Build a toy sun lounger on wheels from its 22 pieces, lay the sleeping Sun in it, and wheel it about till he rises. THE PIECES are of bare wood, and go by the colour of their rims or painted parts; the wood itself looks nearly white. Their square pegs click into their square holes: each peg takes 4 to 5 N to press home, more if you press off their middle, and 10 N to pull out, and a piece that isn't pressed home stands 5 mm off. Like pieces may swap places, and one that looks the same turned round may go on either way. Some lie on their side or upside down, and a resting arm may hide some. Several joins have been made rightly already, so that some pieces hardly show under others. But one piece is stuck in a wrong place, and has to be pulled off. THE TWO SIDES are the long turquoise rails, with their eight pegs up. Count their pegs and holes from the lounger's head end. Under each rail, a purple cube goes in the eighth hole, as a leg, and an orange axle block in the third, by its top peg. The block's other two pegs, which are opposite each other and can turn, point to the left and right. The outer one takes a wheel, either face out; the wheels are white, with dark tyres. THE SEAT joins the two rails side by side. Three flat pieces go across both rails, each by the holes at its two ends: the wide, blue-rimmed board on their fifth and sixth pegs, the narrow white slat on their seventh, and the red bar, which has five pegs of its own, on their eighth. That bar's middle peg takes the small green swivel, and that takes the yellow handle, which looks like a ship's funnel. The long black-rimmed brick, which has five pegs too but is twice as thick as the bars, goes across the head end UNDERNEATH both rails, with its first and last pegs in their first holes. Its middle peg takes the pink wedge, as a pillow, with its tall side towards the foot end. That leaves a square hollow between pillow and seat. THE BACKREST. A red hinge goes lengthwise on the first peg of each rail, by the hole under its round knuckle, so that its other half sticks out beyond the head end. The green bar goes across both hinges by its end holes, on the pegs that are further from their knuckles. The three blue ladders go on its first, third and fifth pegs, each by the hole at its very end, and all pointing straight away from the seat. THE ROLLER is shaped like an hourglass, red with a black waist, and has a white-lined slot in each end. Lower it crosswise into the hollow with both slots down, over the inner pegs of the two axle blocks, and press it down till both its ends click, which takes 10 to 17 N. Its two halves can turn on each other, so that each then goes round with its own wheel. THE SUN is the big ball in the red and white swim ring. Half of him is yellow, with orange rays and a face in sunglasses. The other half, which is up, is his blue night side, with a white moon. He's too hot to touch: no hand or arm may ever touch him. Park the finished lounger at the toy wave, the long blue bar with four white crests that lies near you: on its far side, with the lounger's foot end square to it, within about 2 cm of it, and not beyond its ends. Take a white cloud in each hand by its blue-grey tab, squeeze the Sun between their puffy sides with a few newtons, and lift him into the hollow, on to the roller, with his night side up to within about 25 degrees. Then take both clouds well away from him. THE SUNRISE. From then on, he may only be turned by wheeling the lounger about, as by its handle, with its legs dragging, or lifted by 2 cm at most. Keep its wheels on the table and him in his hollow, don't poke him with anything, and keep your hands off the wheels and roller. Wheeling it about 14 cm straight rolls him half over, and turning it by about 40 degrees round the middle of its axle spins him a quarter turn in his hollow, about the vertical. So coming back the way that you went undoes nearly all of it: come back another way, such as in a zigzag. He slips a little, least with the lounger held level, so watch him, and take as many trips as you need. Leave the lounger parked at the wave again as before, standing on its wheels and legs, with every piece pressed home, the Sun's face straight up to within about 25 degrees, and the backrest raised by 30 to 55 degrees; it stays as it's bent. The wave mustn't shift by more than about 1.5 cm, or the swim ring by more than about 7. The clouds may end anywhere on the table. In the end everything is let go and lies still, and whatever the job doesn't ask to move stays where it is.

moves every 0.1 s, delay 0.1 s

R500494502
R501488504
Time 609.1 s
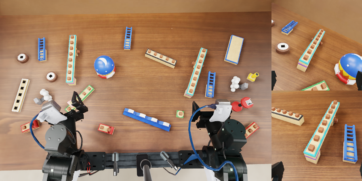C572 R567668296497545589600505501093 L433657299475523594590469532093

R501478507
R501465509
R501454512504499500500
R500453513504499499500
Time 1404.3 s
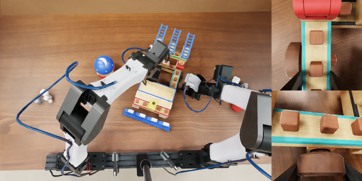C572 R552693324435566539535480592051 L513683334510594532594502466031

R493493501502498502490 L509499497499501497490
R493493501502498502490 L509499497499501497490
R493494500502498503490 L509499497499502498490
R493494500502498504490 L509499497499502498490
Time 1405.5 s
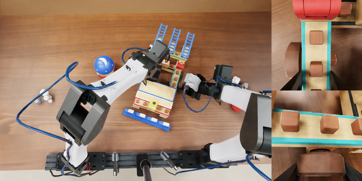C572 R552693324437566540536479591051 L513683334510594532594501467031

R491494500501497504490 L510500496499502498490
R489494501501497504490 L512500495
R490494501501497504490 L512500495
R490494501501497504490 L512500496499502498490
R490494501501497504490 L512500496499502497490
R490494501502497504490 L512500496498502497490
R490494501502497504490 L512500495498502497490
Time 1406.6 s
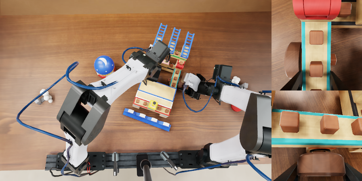C572 R552693325437567540536479591051 L513683334509594533594503467031

R491494499501497504490 L513501495498502496490
R491494499501497504490 L513501495499502496490
R491494499501497504490 L512501495498502496490
R491494499501497504490 L512501494498502497490
R489494500501497504490 L514501494499502497490
R488494500501497504490 L515501494499502497490
R488494500501497504490 L515501494499502497490
R488494500501497504490 L515501494498503496490
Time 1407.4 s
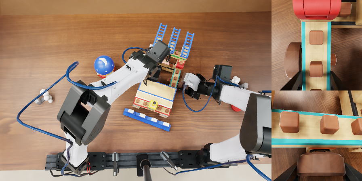C572 R552693325438567541536478591051 L513682334508594533595503468031

R488494499501497504490 L515501493498503496490
R489494499501496505490 L516501493498503496490
R489494499500496505490 L516501493498503496490
R489494499501496505490 L516501493498503496490
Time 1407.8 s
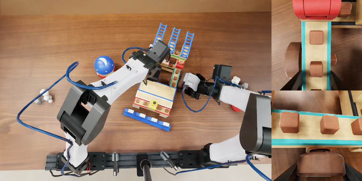C572 R552693325438567541536478591051 L513682334508594533595503468031

R489494499501496505490 L516501493498503496490
R489494499500496505490 L516501493498503496490
R489494499501496505490 L516501493498503496490
R489494499501496505490 L515501493498503496490
R489494499501496505490 L516501493498503496490
R489494499500496505490 L516501493498503496490
R489494499500496505490 L516501493498503496490
R492494498501497505490 L512501494498503496490
R496494498501497505490 L510501496498503496490
R498494497500497505490 L508501496498503496490
R499494496501497505490 L507501497498503496490
R501494497502497504490 L503502498498502497490
R502494497502496503490 L500501500499502497490
R503495497502496503490 L497501501499501497490
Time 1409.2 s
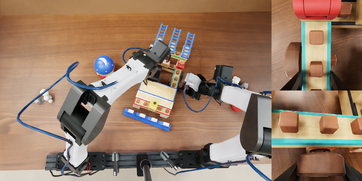C572 R552693324437566540537480591051 L514683334510594532594502467031

R502495499502497503490 L496501502
R501495501503497502490 L495501502
R500496502502498502490 L494502502
R500496501502498502490 L494502502
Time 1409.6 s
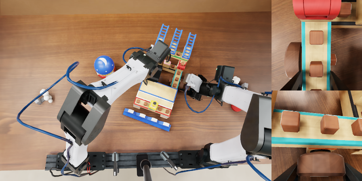C572 R553692323436565540536480591051 L515683334512594532594500465031

R500497501501498502490 L494501501
R500497501501498502490 L493500501
R501496502502498502490 L493499501
R500496503 L494498502
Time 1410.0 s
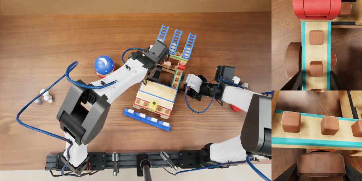C572 R553692323435565540536480591051 L515684333514594530594497465031

R500497503 L493497503502499502490
R499497503 L493497503502499503490
R499498502 L493497502502499503490
L494498502502499503490
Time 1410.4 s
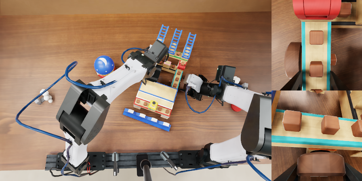C572 R553691323435564540535479591051 L515683334515594530594496465031

L494499501501499503490
L495500501501500503490
L496501501
L496501501
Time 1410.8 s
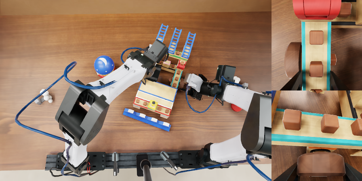C572 R553691323434564540535479591051 L514683334514594531594497465031

L497501501
L497501501
L497501500
L498501501
L498501500
L498501500
L498501500
L498501500
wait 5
R498500500 L502501498
R496499500500499500490 L505501497499501500490
R494499500501498501490 L508500496499501499490
R493498500 L509501495
R493498500501498502490 L513500494499502497490
